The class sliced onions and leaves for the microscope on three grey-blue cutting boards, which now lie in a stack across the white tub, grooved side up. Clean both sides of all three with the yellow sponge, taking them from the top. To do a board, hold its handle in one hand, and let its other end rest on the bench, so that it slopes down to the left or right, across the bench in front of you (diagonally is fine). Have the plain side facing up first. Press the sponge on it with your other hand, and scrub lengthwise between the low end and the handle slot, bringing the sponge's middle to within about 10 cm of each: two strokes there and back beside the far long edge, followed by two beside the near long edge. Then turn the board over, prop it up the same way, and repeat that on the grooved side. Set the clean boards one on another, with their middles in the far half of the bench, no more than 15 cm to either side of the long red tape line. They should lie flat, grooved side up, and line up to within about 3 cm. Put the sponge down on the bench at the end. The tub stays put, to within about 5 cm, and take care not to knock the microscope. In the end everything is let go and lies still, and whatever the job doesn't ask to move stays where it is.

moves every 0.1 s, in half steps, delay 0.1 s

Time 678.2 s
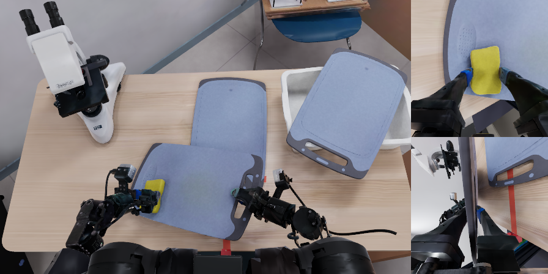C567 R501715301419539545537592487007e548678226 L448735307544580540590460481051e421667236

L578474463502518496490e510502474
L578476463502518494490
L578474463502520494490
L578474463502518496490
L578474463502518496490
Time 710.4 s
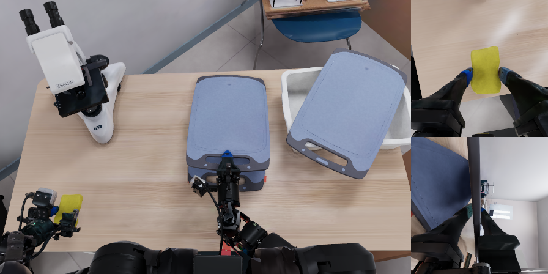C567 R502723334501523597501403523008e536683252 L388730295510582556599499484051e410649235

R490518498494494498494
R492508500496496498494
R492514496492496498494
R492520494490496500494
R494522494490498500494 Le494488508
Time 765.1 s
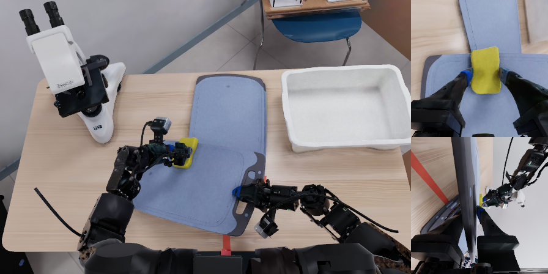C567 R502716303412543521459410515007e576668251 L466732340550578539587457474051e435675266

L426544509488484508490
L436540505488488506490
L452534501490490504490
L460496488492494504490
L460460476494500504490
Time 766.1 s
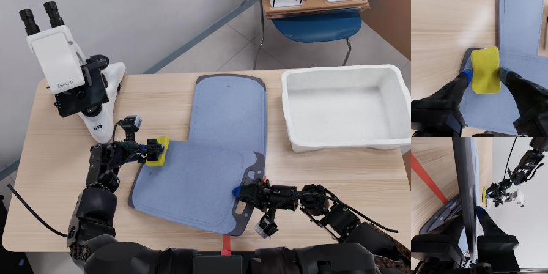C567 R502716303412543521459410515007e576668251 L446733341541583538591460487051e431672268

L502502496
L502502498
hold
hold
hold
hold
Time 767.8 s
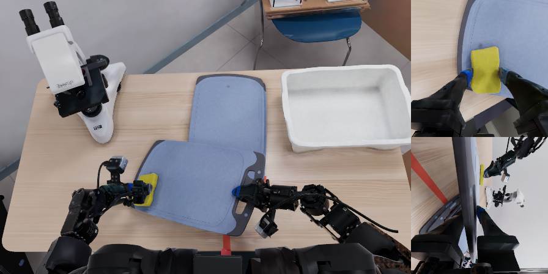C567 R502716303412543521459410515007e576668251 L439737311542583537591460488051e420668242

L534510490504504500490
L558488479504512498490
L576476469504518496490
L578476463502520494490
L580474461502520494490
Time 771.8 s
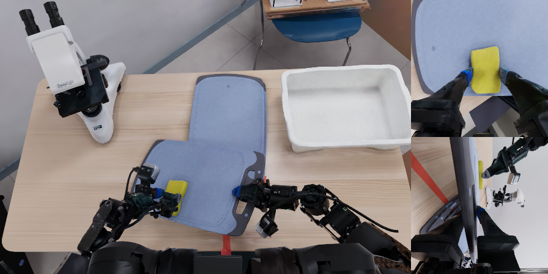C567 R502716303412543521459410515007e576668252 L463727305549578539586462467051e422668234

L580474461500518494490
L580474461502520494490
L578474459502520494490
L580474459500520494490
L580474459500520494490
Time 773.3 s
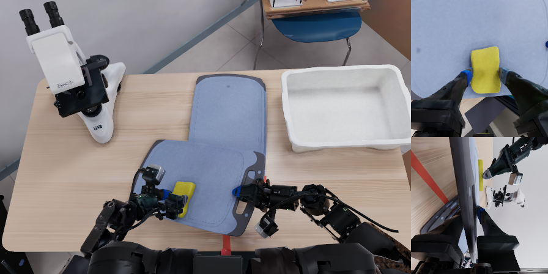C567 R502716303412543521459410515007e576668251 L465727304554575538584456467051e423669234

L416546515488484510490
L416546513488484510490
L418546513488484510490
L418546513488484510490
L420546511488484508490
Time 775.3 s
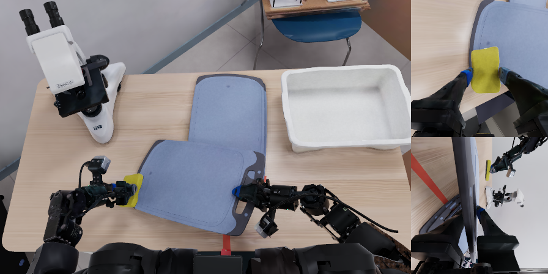C567 R502716303412543521460410515007e576668251 L430730310542582538590459488051e418665240

L496498502
L496498502
L498498502
L498498502
L498498502
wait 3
R500484500502500506494 L486500500502500504490
R500468500504502514494 L474500498502500508490
R498440502508504526494 L452502497504500514490
R496414504512506536494 L440504495504500516490
R490416508514504534494 L452504493502498512490
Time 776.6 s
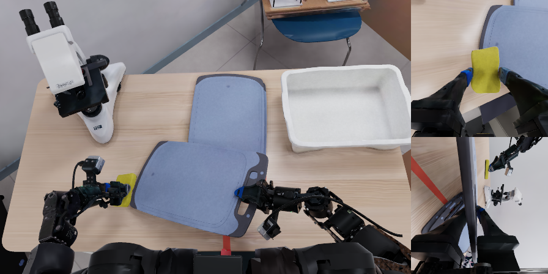C567 R503712302410538522465408516008e577666250 L423729310537584540593465486051e417664239

R490432514514508528492 L448504493504498514490
R490438518512514526491 L436506493506500516490
R488450530512526522491 L424516491506500520490
R488464542512536516491 L428526493506498520490
R487476548510542512491 L434532495506498518490
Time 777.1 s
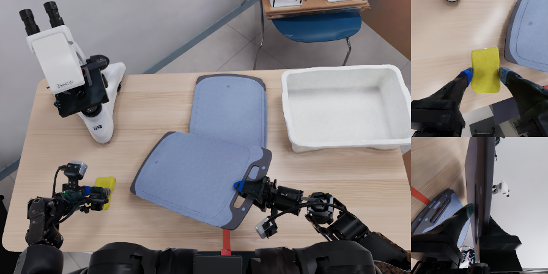C567 R503704306410525536478403514010e577666246 L407731309525586544597480485051e416662240

R485476546510540512491 L436538495506498518490e498502526
R483474544510540512491 L442544495506498518490e500504532
R483472546510540512491 L442544491504500518490
R485472548512542512491 L454540495504500512490
R489476550510542510491 L474544496502498508490
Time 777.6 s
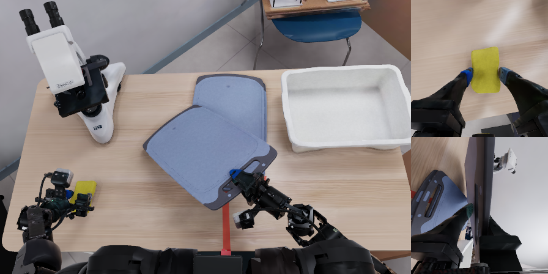C567 R501706317431524569484403519010e569673241 L390740308510586551599498484051e417664247

R489478548510542510491 L492536498
R491480546510542508491 L500528500
R491480546510542508491 L502516502500500498529
R487482544510542508491 L504508502498500498529
R487484546510542506491 L504504500498502500531
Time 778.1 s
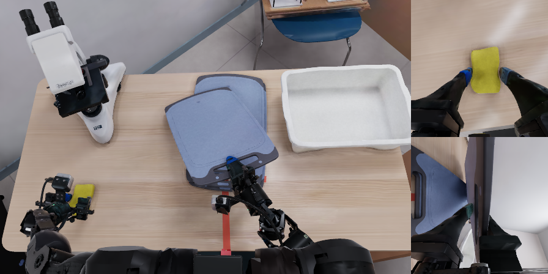C567 R501708326458523588492403522010e556679240 L388745308508586551599499486064e419667254

R489484548510542506491e446518539 L506504500500502500512
R491484548512540504491e453514551 L504502500500502500505
R491484546512538502491 L504504500
R486492534512528504491 L504504500
R488502524512518504491 L504500502
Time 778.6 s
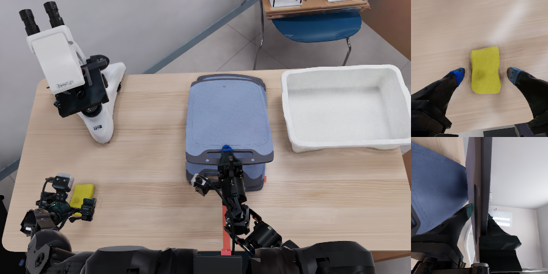C567 R500710334492522597500402522010e542683246 L389746307508586551599500485085e419667254

R494518512512508500491e488500538 Le492492502
R500528504510504500491e500498540 Le492490504
R498536498506498498491 L496504492
R498542496500498498491 L494496502
R496540494492498498492
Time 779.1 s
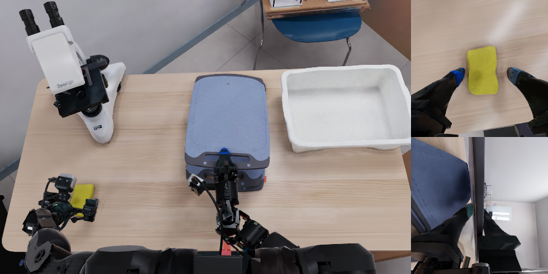C567 R500719335498520598501402520008e537683252 L390747307509586550599499484085e419666255

R494530496488498500493e506498520
R494522498490498500494e510498524
R492510500496496498494
R496516496494496498494
R498520494490496498494
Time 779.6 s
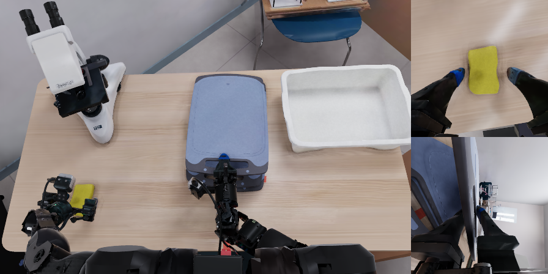C567 R499725334498527596501404527007e537683255 L390746307509586550599499485085e419666255

R498522494490498498494
R498522494490498498494
R498522494490498498493
R498522494490498500493e504498512
R498520494490500500493e504498514
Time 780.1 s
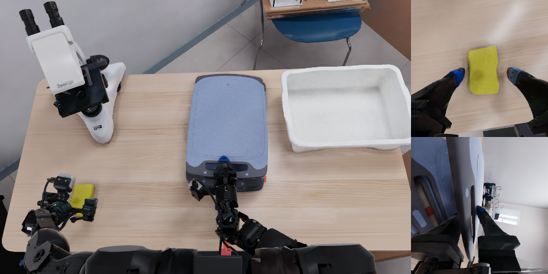C567 R499729333497533594500406533008e537683255 L390746307509586550599499485085e419666255

R498512496
R500508496
R500506496
R500506496
R502508496
R502508496
R500506496
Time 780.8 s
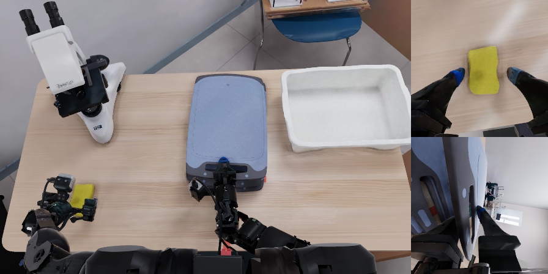C567 R499731332497535594500406535009e537683257 L390746307509586550599499485085e419666255

R500504498
hold
hold
R498504502492498498514 L498486490
R498508504486498498500 L498470480
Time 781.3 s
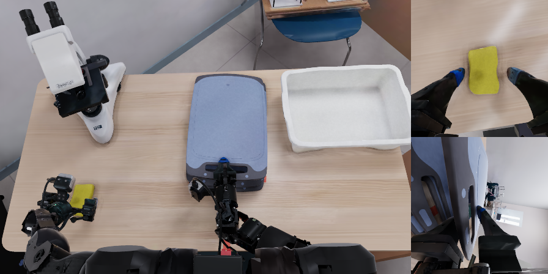C567 R499732332498538592499408538010e537683257 L390746308509586551599499485085e418664253

R496500510484496498520 L496452462
R494496518482498500511 L499444456
R496492524482498500506 L499444456
R498490522482498498522 L502442460
R500488520482500498522 L504438464
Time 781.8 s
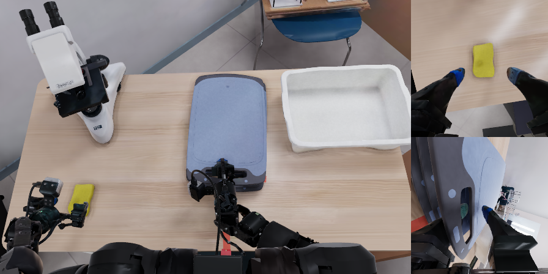C567 R498738331496559581495419559037e539682259 L388732301508585552599499486085e410651242

R502490518482500498512e506492528 L504440470
R504492502476500498518e512494522 L506458472494504500500e483400550
R506488488472500494517 L506470472492504500500
R504490480470500496523 L504488476492504502500
R504498480466502496515 L504504480492504502500
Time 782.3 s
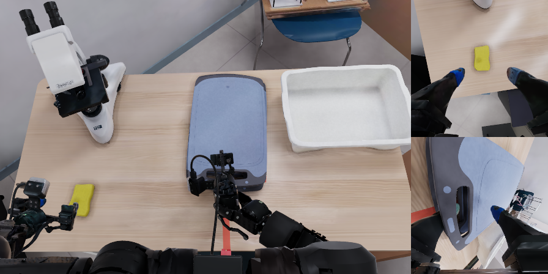C567 R498739328496578562493438578073e540681263 L388718297508584553599499485085e405629248

R506506494464502496515 L504508488
R506510506462502496508 L500504494
R508510514464504494506e483478558 L500502496
R510504522468504492500e481470566 L500502496
R512506512472500490500
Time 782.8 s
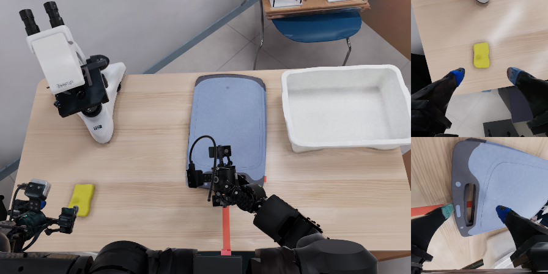C567 R497743323496596529493471595092e537679269 L388719296509586551599499484085e406627250

R512510500472502490500
R510494490484504494500
R510474488500502496500e522500502
R508448490518502500500e550510483
R514434490532500498500 Le500504488
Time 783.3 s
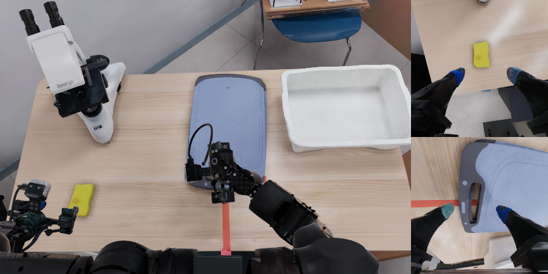C567 R497740320499599514492486599092e536676275 L388719295509586551599499484085e406627250

R506442492528500502500 Le500504488
R512444484524500502500 L500498504
R528438482528502498500e558496487 L500498506
R528438478528502500500e562490493
R526446480524500500500
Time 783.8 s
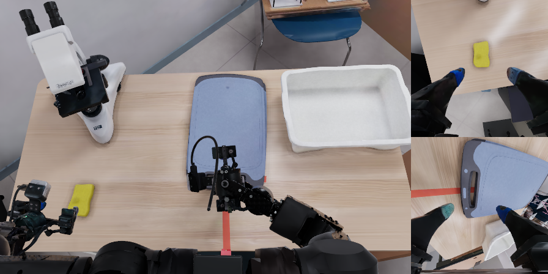C567 R501726316499594535492465593092e547678269 L388719295508586551599499485085e405628249

R522450488522502500500
R520462486516502498500
R516470488512502500500
R516476494512502500500e522492500
R516480496510504498500e520492502
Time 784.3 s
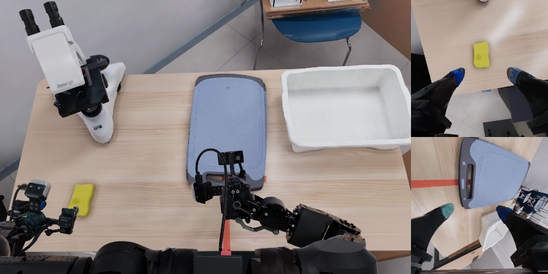C567 R505716312498588547491453588092e555677267 L388719295509586551599499484085e405628248

R512484500508502498500
R510482504508502500500
R512484502510504500500
R512484502510504500500
R512486498508504500500
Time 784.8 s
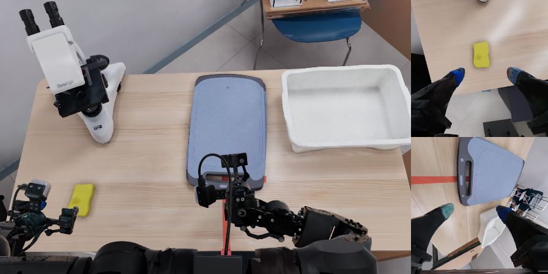C567 R506713311498586551491449585092e558676266 L388719295509586551599499484085e405628248

R512488500506504498500
R508494500
R506496502
R506498504
R506498504
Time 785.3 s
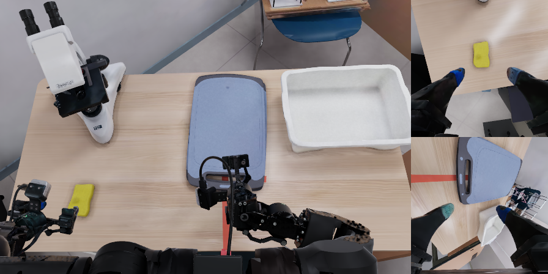C567 R507711310499585553491447584092e559676266 L388719295509586551599499484085e405628248

R506498504
R504498504
hold
hold
hold
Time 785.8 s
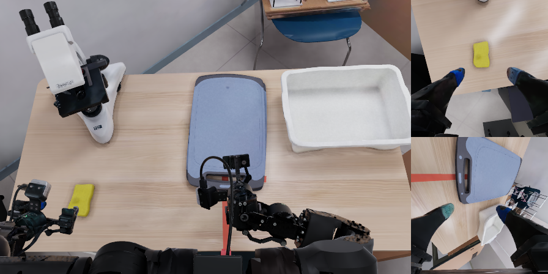C567 R508711310499584554491446584092e559676266 L388719295509586551599499484085e405628248

hold
hold
hold
hold
hold
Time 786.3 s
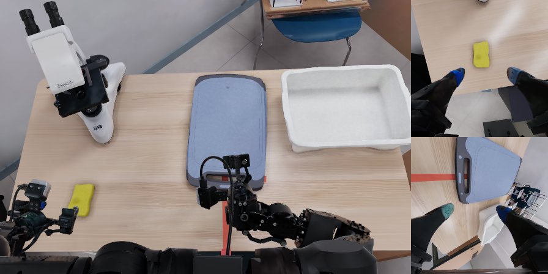C567 R508711310500584554491446584092e559676266 L388719295509586551599499484085e405628248

hold
hold
hold
hold
hold
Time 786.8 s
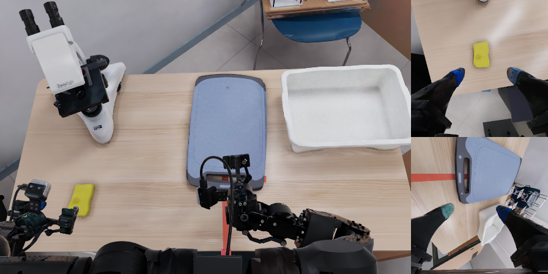C567 R508711310500584554491446584092e559676266 L388719295509586551599499484085e405628248

done
